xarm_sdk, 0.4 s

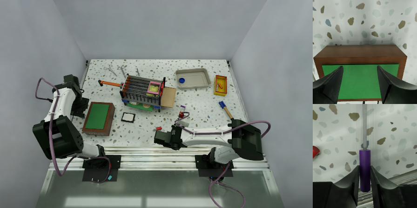R 132 -102 44, 59 -20 -79, -35 -94 -3, 18. L 249 423 115, 2 38 -93, 100 -6 0, 57. Camera -113 11 860, 49 0 -87, 0 -100 0
right.set_servo_cartesian([132.2, -101.9, 43.9, -177.9, -38.1, -21.9])
right.set_gripper_position(181)
left.set_servo_cartesian([249.3, 422.7, 114.5, -179.8, -22.3, 86.2])
left.set_gripper_position(563)

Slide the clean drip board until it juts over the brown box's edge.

right.set_servo_cartesian([135.0, -103.1, 23.3, -179.9, -39.3, -19.4])
right.set_gripper_position(0)
left.set_servo_cartesian([249.5, 422.3, 114.5, -179.8, -22.2, 86.2])
left.set_gripper_position(554)
